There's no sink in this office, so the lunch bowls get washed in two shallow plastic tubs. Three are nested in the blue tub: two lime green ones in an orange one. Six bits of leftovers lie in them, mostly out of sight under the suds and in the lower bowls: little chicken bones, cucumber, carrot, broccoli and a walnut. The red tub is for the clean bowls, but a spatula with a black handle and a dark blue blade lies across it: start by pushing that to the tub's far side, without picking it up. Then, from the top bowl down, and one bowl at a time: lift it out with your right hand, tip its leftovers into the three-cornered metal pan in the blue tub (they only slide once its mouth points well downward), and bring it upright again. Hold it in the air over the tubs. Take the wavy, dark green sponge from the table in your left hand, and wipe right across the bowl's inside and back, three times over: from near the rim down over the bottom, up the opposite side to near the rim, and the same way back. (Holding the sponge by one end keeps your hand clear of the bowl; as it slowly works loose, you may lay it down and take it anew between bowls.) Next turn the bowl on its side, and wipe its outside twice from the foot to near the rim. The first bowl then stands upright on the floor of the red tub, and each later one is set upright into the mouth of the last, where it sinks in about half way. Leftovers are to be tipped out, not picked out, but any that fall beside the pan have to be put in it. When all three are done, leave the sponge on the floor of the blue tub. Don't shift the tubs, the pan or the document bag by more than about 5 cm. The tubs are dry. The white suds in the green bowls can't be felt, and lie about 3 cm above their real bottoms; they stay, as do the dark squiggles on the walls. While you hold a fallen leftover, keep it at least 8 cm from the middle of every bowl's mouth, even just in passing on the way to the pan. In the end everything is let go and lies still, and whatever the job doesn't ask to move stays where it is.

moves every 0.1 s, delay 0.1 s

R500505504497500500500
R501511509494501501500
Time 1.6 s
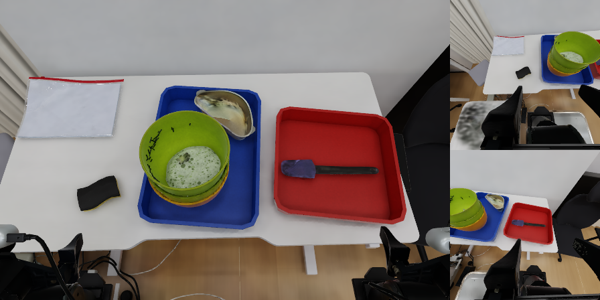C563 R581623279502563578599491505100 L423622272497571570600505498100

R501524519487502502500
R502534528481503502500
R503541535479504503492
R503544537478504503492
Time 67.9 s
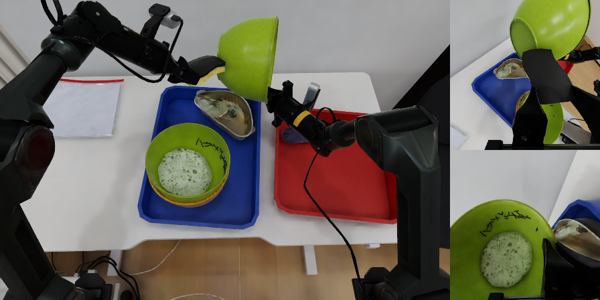C563 R524669384439517578492596473005 L480629363563576516561465429055

R495497499 L553482462499490503490
R495498499 L549486469499490503490
R495498499 L547488473499490503490
R496499499 L548490476499492502490
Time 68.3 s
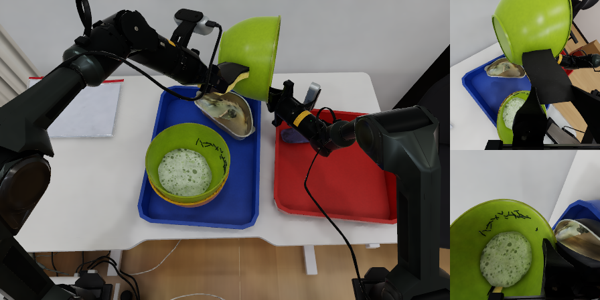C563 R524669384440516578491596473005 L493624354556580522570468436055

R496499498 L551490478500493502490
R496499499 L551489481501495501490
R496499499 L550490484501496500490
R496500499 L532491488501497499490
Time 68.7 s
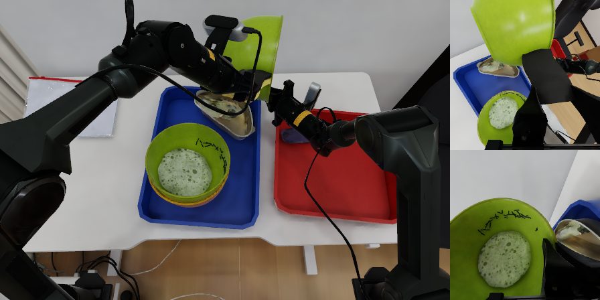C563 R524669384440516578491596473005 L507622348550583526577471443055

R497500498 L516491490
L490491489
L473489487502501498490
R504501501 L461493495503503497490
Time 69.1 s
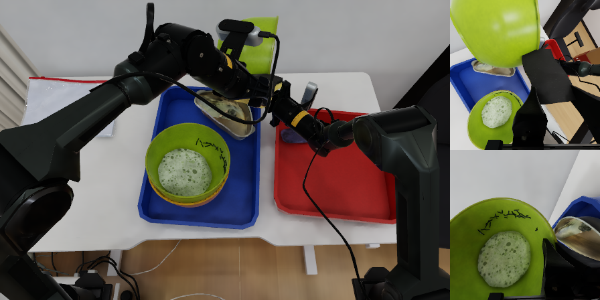C563 R520669383437516576494597475005 L510621343549583525577471444055

R510501505498503502496 L457497507502503496490
R513501506498504502496 L454504516501506496490
R512501506498504502496 L452507519501508495490
R509501505498503501496 L450511524501512494490
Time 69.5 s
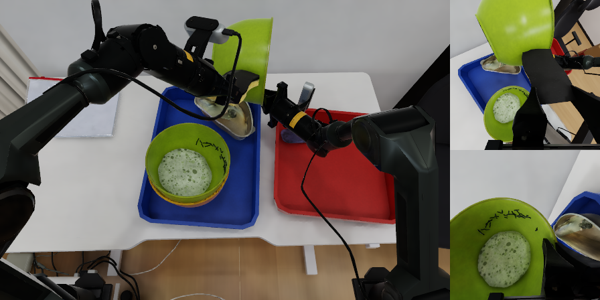C563 R520668382436516575494597475005 L495621347553581525574470440055

R506501503 L449515527500514493490
R503501501 L455519530499515493490
R501501501 L461520533499514493490
L481516531499511494490
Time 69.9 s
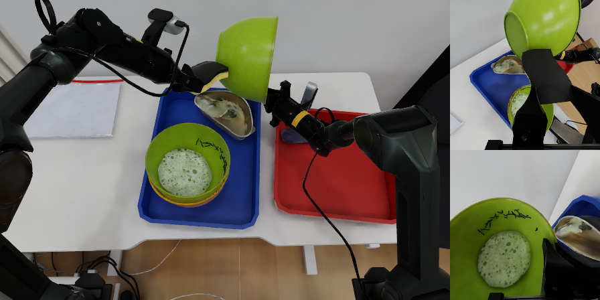C563 R521668383437515576493596474005 L477626358561577519564466431055

L499514527499509495490
L513507512498506497490
L517501499498503498490
R498498499 L527492482498499500490
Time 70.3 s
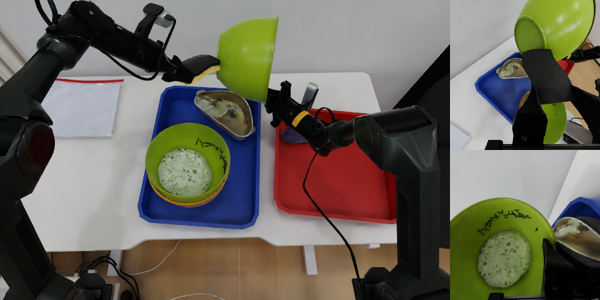C563 R522669383438517577493596473005 L474631368565574515557464426055

R497498499 L538486469499495502490
R496498498 L548482462499492503490
R496498498 L551480462500490503490
R496498498 L549482468500489503490
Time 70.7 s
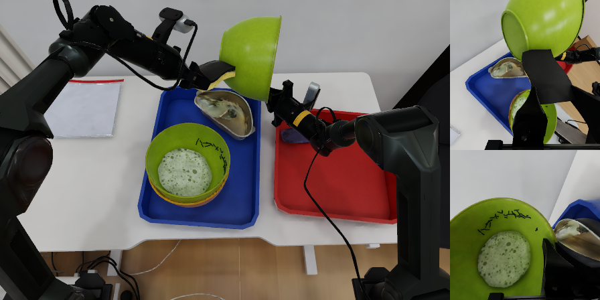C563 R523669384439517578492596473005 L487627358561577518564466431055

R495499498 L546484473500489503490
R496499498 L544487478500490503490
R496499498 L544488481500491503490
R496499498 L547488483501493501490
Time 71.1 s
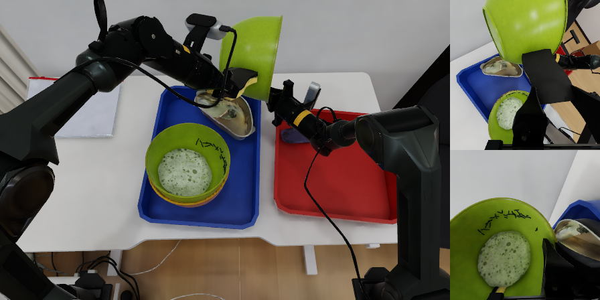C563 R524669384439517578492596473005 L498624351554581523572469439055

R496499498 L549487485502494500490
R496500498 L540490491502495500490
R496500498 L531492495502496499490
L517495499502498499490
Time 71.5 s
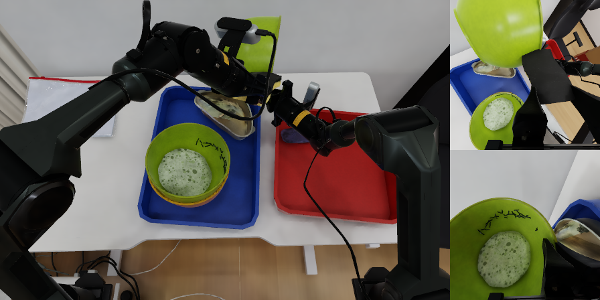C563 R523669384439517577492596473005 L511621346550583525577471443055

L510496501
L508496502
L507497501
L507497501502501498490
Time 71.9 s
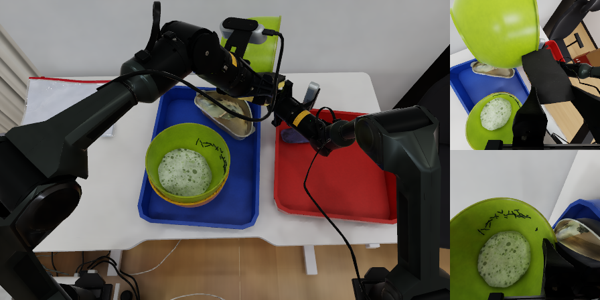C563 R523669384439517577492596473005 L513621345549583526578471445055

L507497501
L505497502
L504497503
L503498503
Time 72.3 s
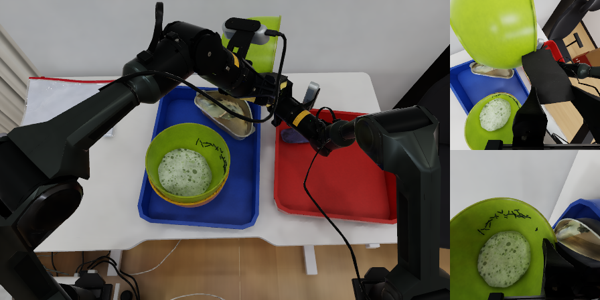C563 R523669384439516577492596473005 L514621345550583526578471444055

L502498502
L502498502
L500495496
L498492490
R501500499 L494488481501499499490
R504502499499501499496 L489485473499498499490
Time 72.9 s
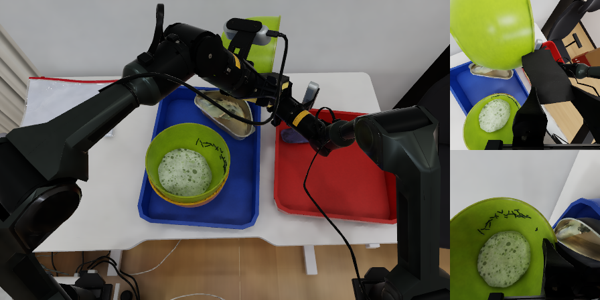C563 R522668384438516577493596475005 L515620344551582527577471443055

R524506495496506492496 L474490480494490499490
R546510491492511485496 L460498488488483499490
R568514483490516476496 L446510503483474499490
R584517477488519470496 L436518515480468498490
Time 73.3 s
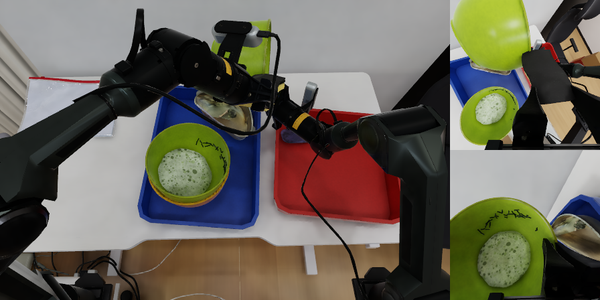C563 R523668378438522575506597477005 L510616339551581529581467451055

R592516471488520467496 L432524522478465497490
R593514467488519466496 L433526523477464496490
R591510462488517467496 L434527524478464495490
R591509459487516468496 L435529523478464495490
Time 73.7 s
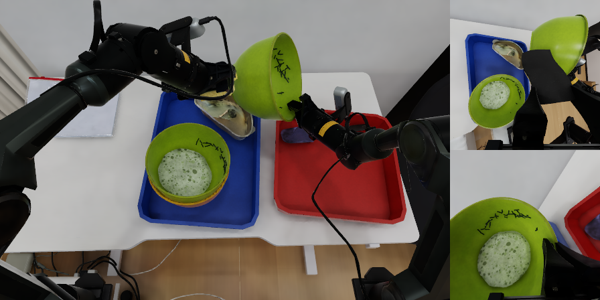C563 R547669369461545580541587471005 L489622348544583533589456491055

R590508456486515469496 L436533522478464494490
R589508453485514470496 L437535522478464494490
R587507450484513471496 L437534521479464493490
R585507448483512473496 L438532522480464491490
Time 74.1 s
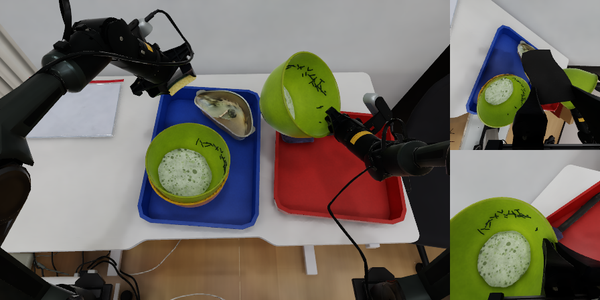C563 R573667356488561579569562463005 L470630358537586535580451534055

R580508446482511475496 L439529522483464490490
R577508445482510478496 L441527522484465489490
R570511447482510481496 L445525520486467489490
R565514448482509484496 L449523520487468489490
